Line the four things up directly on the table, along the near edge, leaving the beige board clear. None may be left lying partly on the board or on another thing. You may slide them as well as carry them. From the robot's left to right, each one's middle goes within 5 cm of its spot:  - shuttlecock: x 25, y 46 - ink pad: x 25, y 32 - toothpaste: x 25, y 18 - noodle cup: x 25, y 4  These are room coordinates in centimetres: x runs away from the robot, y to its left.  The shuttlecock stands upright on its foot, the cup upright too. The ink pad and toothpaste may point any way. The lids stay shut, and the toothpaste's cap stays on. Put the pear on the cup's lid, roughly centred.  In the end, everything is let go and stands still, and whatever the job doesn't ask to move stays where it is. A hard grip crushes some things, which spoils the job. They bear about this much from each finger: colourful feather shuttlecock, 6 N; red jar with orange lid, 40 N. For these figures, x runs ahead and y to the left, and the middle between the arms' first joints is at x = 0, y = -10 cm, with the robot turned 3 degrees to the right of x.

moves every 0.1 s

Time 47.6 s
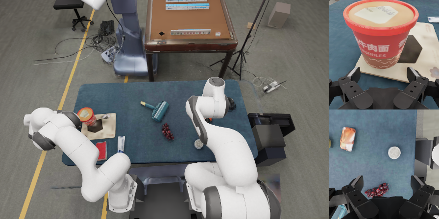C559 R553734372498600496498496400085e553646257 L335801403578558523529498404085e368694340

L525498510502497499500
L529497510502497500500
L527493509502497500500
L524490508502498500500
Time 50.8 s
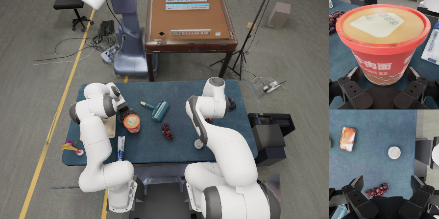C559 R553734372498600496498496400085e553646257 L433803399548555432418500443085e413681361

L526492456502524501500
L522492453502524501500
L518492450502524501500
L515491448503524501500
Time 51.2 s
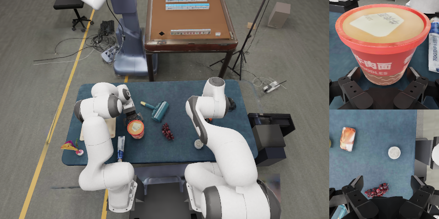C559 R553734372498600496498496400085e553646257 L443803388531555423407501463085e420677360

L513491447503523501500
L511491446503523501500
L509491447503522501500
L508491449503522501500
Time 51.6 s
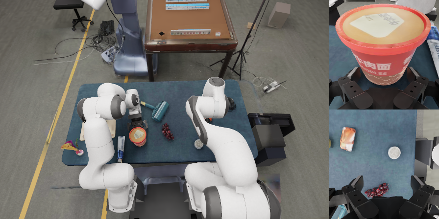C559 R553734372498600496498496400085e553646257 L450803373512555417401501487085e427671356

L507491454503519501500
L505492459503517501500
L502492467503514501500
L500493473503512501500
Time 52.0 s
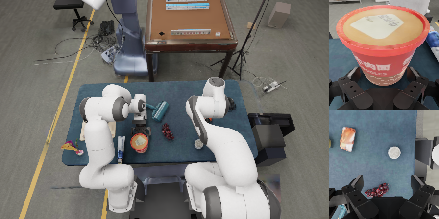C559 R553734372498600496498496400085e553646257 L454803361500555417400501501085e432667353

L497493483503509501500
L495493490503506501500
L493494496503504501500
L493494498503503501500
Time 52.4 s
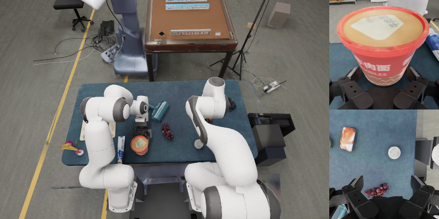C559 R553734372498600496498496400085e553646257 L455802359496555417400501505085e433665351

L493494498503503501500
L493494498503503501500
L493494498503503501500
L493494498503503501500
R504506510500505502500 L494487508503503501500
R508511521501509503500 L496480518503502500500
R516522540502517506500 L500473530
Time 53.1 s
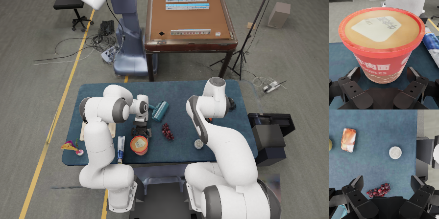C559 R554734373498600496496496400085e553646258 L453801360494557418400500507085e433664350

R522532556502524509500 L502468538
R526540569501529511500 L500465543
R529544577501531511500 L498466546500499500500
R530545583501532511500 L483465541503495500500
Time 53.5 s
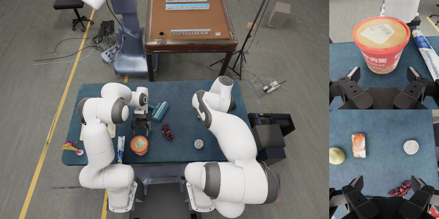C559 R560742387489599503472500404085e553641272 L454792370494559420400500508085e433662348

R530545585502532511500 L469464535506491499500
R531545585504532510500 L448460525510485500500
R532544584505532509500 L432455517513482500500
R532543583506533508500 L423452510515479500500
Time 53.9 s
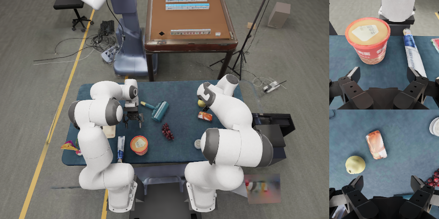C559 R568756412481597514440500420085e556639301 L439781380503567426400499495085e427656341

R531542582506532508500 L422452504517478500500
R526542572506528506500 L426454502518478501500
R522543563505523505500 L431456501519478502500
R514544548503516503500 L434458503519478503500
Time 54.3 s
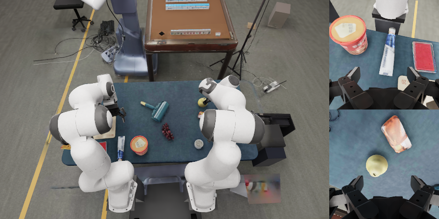C559 R575768430480595525421500438085e558644321 L413767382515580441404498474085e421646324

R507544538502511502500 L435460505518477503500
R500541529502506501500 L437461506517478504500
R497538524502503501500 L437463507517478504500
R498526519 L449469507514482504500
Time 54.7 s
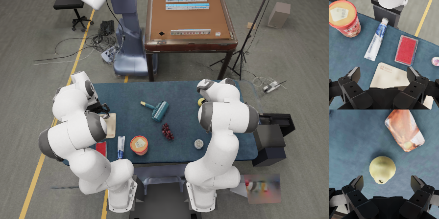C559 R575779435481594527417499444085e559649332 L392755383519589459411499454085e420641311

R501515515 L459475506511485503500
R503506513 L478486505507490502500
R503501512 L492494505504493500500
R502501511 L501499505502496500500
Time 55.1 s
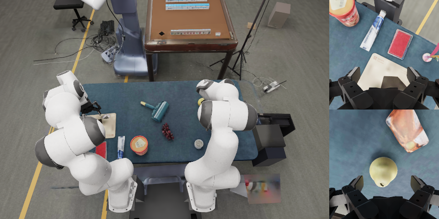C559 R575781436481594527417499444085e559651335 L383749383520593468415500447085e420640306

R501502510 L504501504501496499500
R500502509 L504501504500496499500
R500503509 L504501503500496499500
R500503509 L504501503500496499500
R500503509 L504501503500496499500
R500503509 L504501503500496499500
R500503509 L504501503500496499500
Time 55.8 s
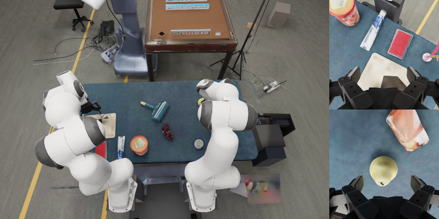C559 R575781437481594527417499444085e559651335 L383749383519593468416499446085e420640306

R501503508 L504501503500497499500
R502503506 L504501503
R502503504 L503501503
R501502502 L503501503
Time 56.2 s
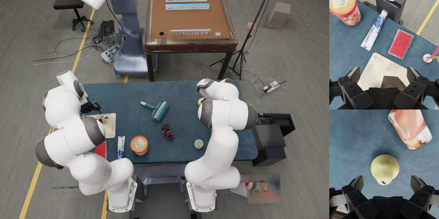C559 R575782438480594528417499444085e559651336 L383749383520593468417499445085e420640306

R500501502 L503501503
L503501503
L503501503
L502501502
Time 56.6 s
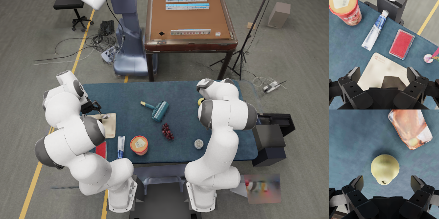C559 R575782439480594528417499444085e559652336 L384749384521593469417500444085e420640306

L501501502
L501501501
L501501501
R499510504 L500501501
R498518507 L500501501
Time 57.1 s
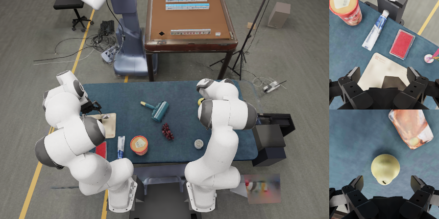C559 R575782439480594529417500444085e559652337 L384749384521593469417500444085e420640306

R497526509
R497531511
R497530511
R498527511
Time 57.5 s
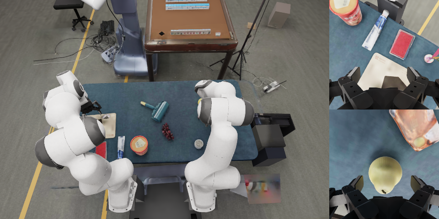C559 R573791441480594528417500444085e560656343 L384749384521593469417500444085e420640306

R498523510
R498520510
R497519509
R497518509
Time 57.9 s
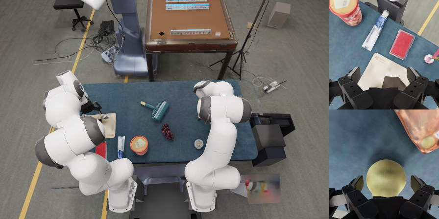C559 R572798443480594528417499444085e561661348 L384750384521593469417500444085e420640306

R497519509
R497519509
R498513507
R499507506
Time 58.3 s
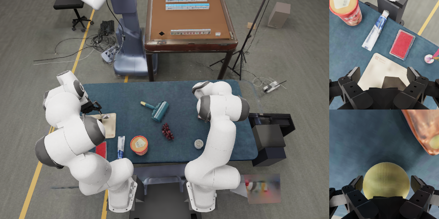C559 R571803445480594528417499444085e561664351 L384750384521593469417500444085e420640306

R500502503500500500460
R500502501499500500460
R500503500499500500460
R499503499499500500460
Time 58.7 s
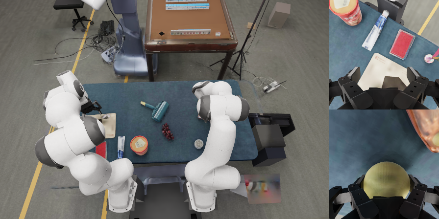C559 R571802446481594529417500444071e561665351 L384750384521593469417500444085e420640306

R499504499499500500460
R499504499499500500460
R499504499499500500460
R499504499
R499504499
R499504499
R499503499
R499503499
R499503499
R499503499
R499503499
R499503499
R499503499
R499503499
R499503499
R500490499
R500477500
R493463494499497500490
